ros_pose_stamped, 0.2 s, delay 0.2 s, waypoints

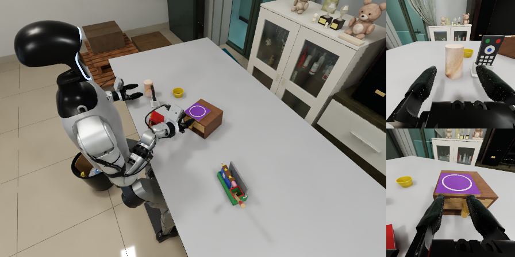R 335 11 89, 91 35 -22, 37 -93 1, 39. L 214 342 56, 100 -1 -1, -1 -100 0, 71. Camera 63 -555 719, 31 59 -74, 89 -46 0
right_pose: {position: {x: 0.3349, y: 0.0114, z: 0.0891}, orientation: {x: -0.766, y: -0.150, z: -0.615, w: 0.111}}
right_gripper: {position: 0.0389}
left_pose: {position: {x: 0.2142, y: 0.3419, z: 0.0557}, orientation: {x: 0.712, y: -0.003, z: 0.703, w: 0.004}}
left_gripper: {position: 0.0714}

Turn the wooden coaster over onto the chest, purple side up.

right_pose: {position: {x: 0.3361, y: 0.0114, z: 0.0906}, orientation: {x: -0.766, y: -0.151, z: -0.615, w: 0.111}}
right_gripper: {position: 0.0402}
left_pose: {position: {x: 0.2341, y: 0.3419, z: 0.0550}, orientation: {x: 0.710, y: -0.008, z: 0.704, w: 0.008}}
left_gripper: {position: 0.0717}
